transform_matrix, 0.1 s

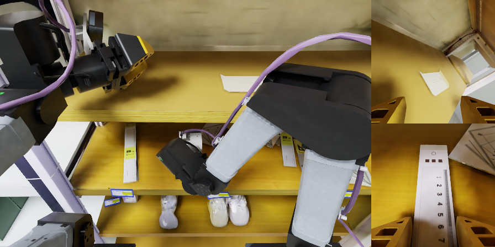R 274 -4 13, 82 3 -57, 6 -100 2, 36. L 247 89 350, 60 -80 -1, -50 -39 77, 45. Camera -155 6 526, 76 1 -65, 0 -100 -1
right matrix: 0.567 0.055 0.822 0.274 0.047 -0.998 0.035 -0.004 0.823 0.019 -0.568 0.013; gripper: 0.036
left matrix: 0.623 -0.498 0.603 0.247 0.461 -0.389 -0.798 0.089 0.632 0.775 -0.013 0.350; gripper: 0.045

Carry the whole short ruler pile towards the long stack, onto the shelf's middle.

right matrix: 0.561 0.055 0.826 0.275 0.040 -0.998 0.040 -0.002 0.827 0.011 -0.562 0.013; gripper: 0.050
left matrix: 0.622 -0.500 0.602 0.247 0.460 -0.389 -0.798 0.089 0.633 0.774 -0.012 0.350
